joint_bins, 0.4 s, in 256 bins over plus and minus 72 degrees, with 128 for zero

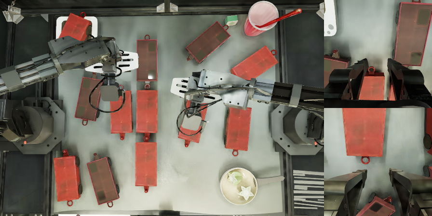R joints -15 10 12 -1 66 -91, 104 -88 102, 1 4 -100, 20 98 4, 34. L joints 27 4 16 3 69 116, 189 150 115, 3 -1 -100, 5 -100 1, 33. Camera 2 -6 850, 7 3 -100, 0 -100 -3

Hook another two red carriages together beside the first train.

127 129 135 128 119 129 158 122 128 142 127 114 121 158
